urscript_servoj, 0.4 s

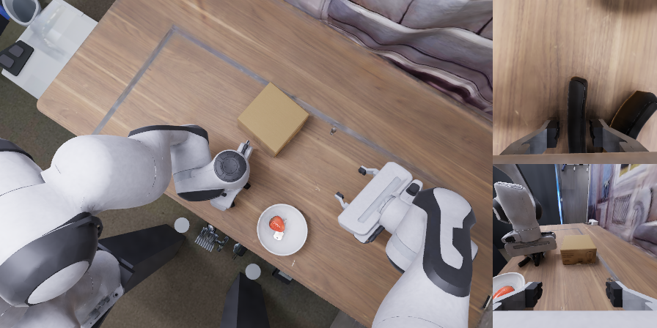R joints 4 27 -14 -117 76 112 -95, 586 -205 171, 17 83 -54, 98 -20 0, 77. L joints 0 32 -17 -135 32 164 82, 448 67 16, -1 0 -100, -99 -12 1, 35. Camera 395 -4 961, 12 6 -99, 53 -85 1
servoj([0.0700, 0.4669, -0.2506, -2.0480, 1.3239, 1.9530, -1.6515]) # right
rq_move(2) # right
servoj([-0.0041, 0.5654, -0.2909, -2.3557, 0.5649, 2.8560, 1.4345]) # left
rq_move(142) # left

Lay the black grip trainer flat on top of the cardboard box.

rq_move(0) # right
servoj([-0.0042, 0.5654, -0.2909, -2.3549, 0.5649, 2.8561, 1.4337]) # left
rq_move(207) # left
